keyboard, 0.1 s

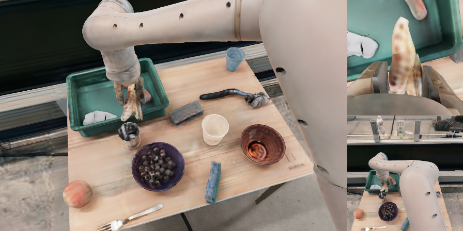R -134 599 456, -1 100 1, 100 1 5, 56. Camera 736, 0 83 56, 100 0 0

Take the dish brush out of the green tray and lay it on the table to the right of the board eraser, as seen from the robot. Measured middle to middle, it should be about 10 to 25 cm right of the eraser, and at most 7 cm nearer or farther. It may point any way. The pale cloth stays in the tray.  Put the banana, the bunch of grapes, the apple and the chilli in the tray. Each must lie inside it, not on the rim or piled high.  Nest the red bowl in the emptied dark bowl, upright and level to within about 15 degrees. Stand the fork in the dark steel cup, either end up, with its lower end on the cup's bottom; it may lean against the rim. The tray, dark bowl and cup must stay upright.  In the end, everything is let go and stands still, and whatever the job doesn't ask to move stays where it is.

> a8 f1 w11 x40
